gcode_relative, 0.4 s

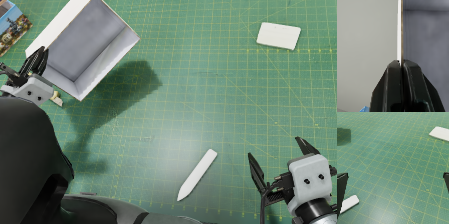R 172 -276 167, 87 40 -28, 39 -92 -7, 82. L 330 179 238, 96 -26 3, -9 -44 -89, 2. Camera 8 -199 694, 39 20 -90, 11 -98 -17

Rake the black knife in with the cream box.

T1 G91 G1 X9.8 Y8.0 Z-1.9 A-0.1 B1.1 C-0.6 S81.2
T2 G91 G1 X9.0 Y-49.1 Z-25.2 A-27.4 B19.5 C4.9 S0.0
